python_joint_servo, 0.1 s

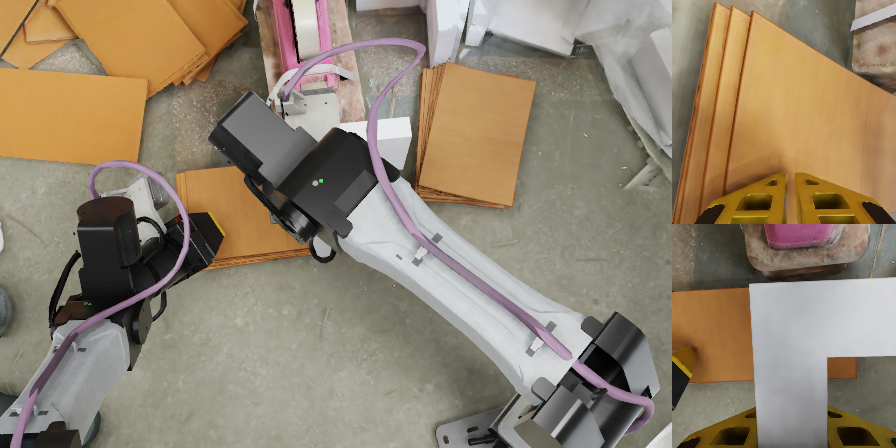R joints 33 97 89 -68 12 41, 319 -63 178, 31 -5 -95, -16 -99 0, 21. L joints -13 96 39 6 28 -35, 343 72 37, 44 -58 -69, 3 -75 66, 4. Camera 100 -26 953, 22 -6 -97, -27 -96 0
right.servo_j([0.580, 1.687, 1.548, -1.187, 0.217, 0.719])
right.gripper.move(0.021)
left.servo_j([-0.231, 1.683, 0.681, 0.112, 0.481, -0.607])
left.gripper.move(0.004)

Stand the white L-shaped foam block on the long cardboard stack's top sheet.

right.servo_j([0.634, 1.816, 1.682, -1.200, 0.244, 0.768])
right.gripper.move(0.010)
left.servo_j([-0.229, 1.688, 0.677, 0.087, 0.479, -0.602])
left.gripper.move(0.003)
